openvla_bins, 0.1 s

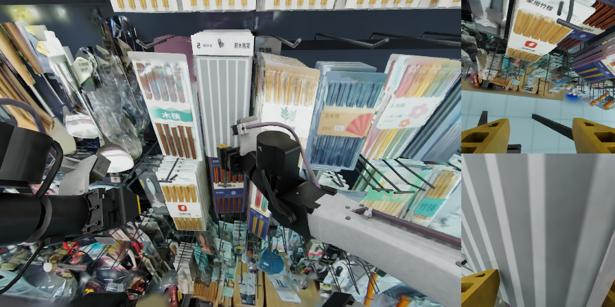R 10 -23 486, -41 -47 78, 91 -27 32, 57. L -207 113 345, 26 25 93, 92 -36 -16, 46. Camera 1365, -1 -79 -61

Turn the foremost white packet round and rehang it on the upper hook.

130 128 129 128 124 126 116 128 128 128 128 128 128 123
